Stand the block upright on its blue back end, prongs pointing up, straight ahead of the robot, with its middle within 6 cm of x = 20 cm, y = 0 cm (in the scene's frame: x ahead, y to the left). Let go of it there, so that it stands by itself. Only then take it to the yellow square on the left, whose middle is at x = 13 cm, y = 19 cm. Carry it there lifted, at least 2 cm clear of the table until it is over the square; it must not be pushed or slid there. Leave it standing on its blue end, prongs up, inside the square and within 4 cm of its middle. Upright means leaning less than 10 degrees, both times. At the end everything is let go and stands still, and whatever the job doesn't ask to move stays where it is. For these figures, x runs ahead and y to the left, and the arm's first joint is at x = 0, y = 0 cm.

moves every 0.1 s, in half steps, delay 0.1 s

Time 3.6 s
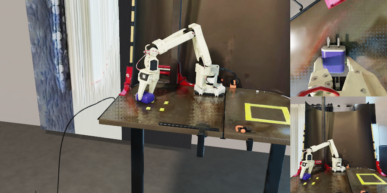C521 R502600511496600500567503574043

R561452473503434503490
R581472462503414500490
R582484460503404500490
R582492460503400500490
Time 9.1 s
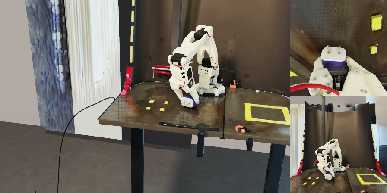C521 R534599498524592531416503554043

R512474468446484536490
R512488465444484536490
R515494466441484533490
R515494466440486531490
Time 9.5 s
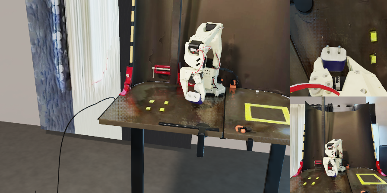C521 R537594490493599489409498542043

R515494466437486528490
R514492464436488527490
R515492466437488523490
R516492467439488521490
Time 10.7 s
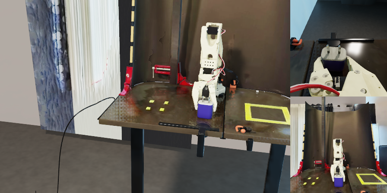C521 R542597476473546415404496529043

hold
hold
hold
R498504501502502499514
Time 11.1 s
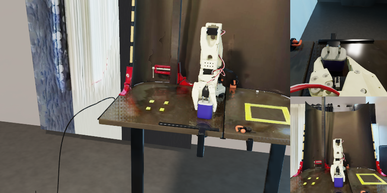C521 R542597476472544415404496529043

R496500501500502500511
R490500504500506500521
R483496504498510501514
R483496504498508501515
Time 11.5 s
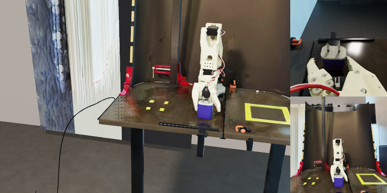C521 R542597476473545415404497529057

R483498504500508500508
R489498502500506500505
R493496501
R493496501
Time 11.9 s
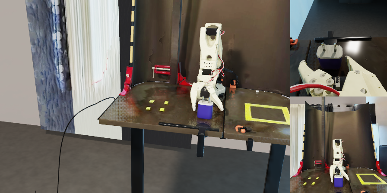C521 R540598477470547417405497532071

R493496501
R493498501
R494498500
hold
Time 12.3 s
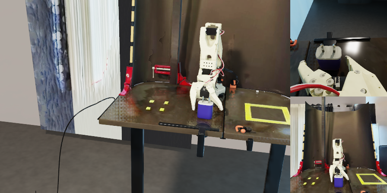C521 R540597477469546417406497533071

hold
hold
R502500499498498501490
R505500496500496500490
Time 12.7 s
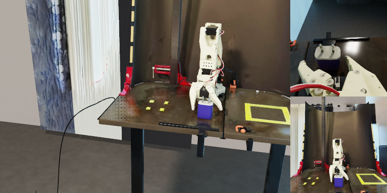C521 R540597477469546417406497533070

R510500494500494500479
R518500493500490500484
R515498493498492501468
R510498494498494501475
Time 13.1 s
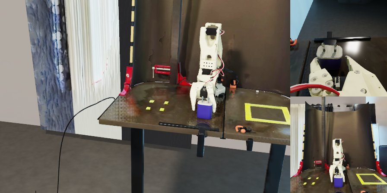C521 R540597477470547417406497533050

R507500496500496500483
R507500496498496501483
R507482496498496501483
R507464496
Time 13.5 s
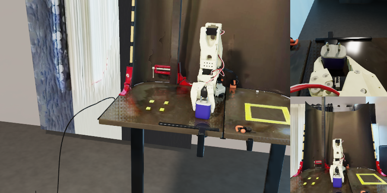C521 R541597476471547417405497531043

R509448495494496502490
R514450498498494501490
R552464489496474501490
R588484485497454500490
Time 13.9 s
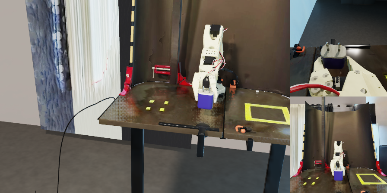C521 R542589476473547416404497529043

R621496487499438498490
R635498491497430500490
R641500510497428500490
R640498527499428498490
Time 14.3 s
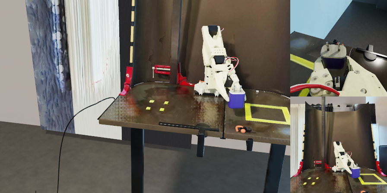C521 R564588474508547412401497489043

R628500540497434500490
R617502546497438500490
R576526532499460498490
R540548516496480498490
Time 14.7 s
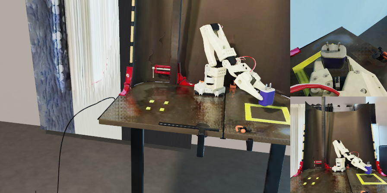C521 R592590482550546427418497443043

R515548508501492502490
R508530503
R507510499
R506502500
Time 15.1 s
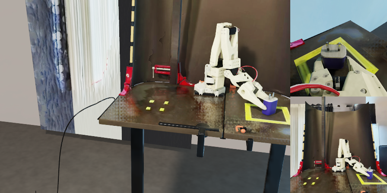C521 R594597483553548430421498439043

R504500502
R505500503
R505500503
R504498502
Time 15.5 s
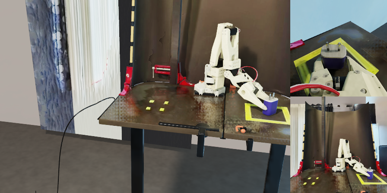C521 R595597483553546429421497439043

hold
hold
hold
hold
R499500498500500500514
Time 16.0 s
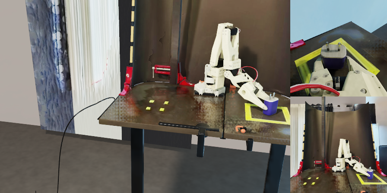C521 R595597483554546430422498438043

R497500497500502500511
R491498492499506498525
R484498488500510500518
R483488493503508503513
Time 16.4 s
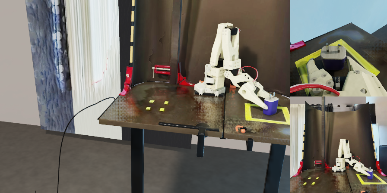C521 R595597482554545429421497438062

R483478499504506505500
R484464503504506505500
R481462506508506506500
R483456504507506505500
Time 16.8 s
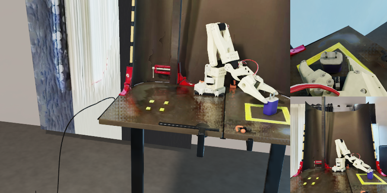C521 R594591482552548429420497440070

R482456507507506505500
R484460506505504503500
R487462501503506503500
R490480498
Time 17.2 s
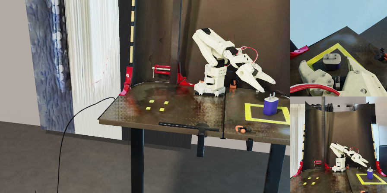C521 R591583485549554432420498440070

R492494497
R492502497
R493502495
R493502498
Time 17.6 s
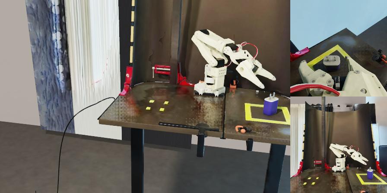C521 R591581485549554432420498440070

R493502498
R496502498
hold
hold
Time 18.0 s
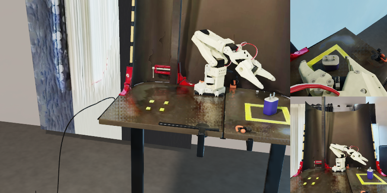C521 R590581485548555431419498441070

hold
hold
hold
hold
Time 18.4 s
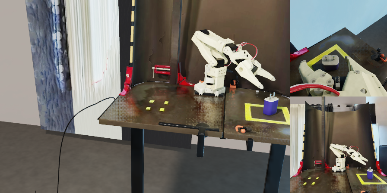C521 R590581485548555431419498442070

hold
hold
hold
hold
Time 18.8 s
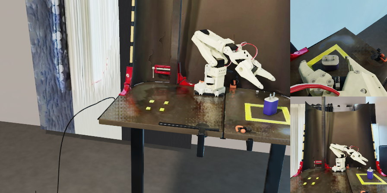C521 R590581485548555431419498442070

hold
hold
hold
hold
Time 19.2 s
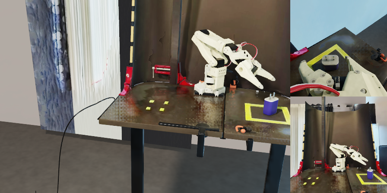C521 R590581485548555431419498442070

done
